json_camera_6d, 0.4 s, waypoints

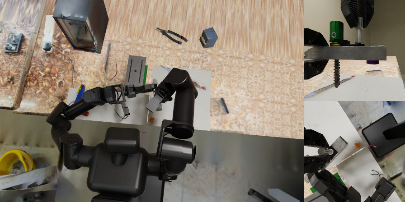R 42 -13 1240, -12 23 97, -78 -62 5, 17. L 16 -77 1319, 97 -19 16, -11 22 97, 26. Camera 1445, 0 -28 -96
{"right": {"position": [0.042, -0.013, 1.240], "rotation": [-0.616, 0.748, -0.249, -0.779, -0.625, 0.051], "gripper": 0.017}, "left": {"position": [0.016, -0.077, 1.319], "rotation": [0.215, 0.957, -0.196, -0.112, 0.224, 0.968], "gripper": 0.026}}

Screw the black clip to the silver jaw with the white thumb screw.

{"right": {"position": [0.047, -0.010, 1.241], "rotation": [-0.983, 0.116, -0.141, -0.144, -0.968, 0.208], "gripper": 0.000}, "left": {"position": [0.017, -0.075, 1.318], "rotation": [0.209, 0.958, -0.196, -0.110, 0.223, 0.969], "gripper": 0.000}}
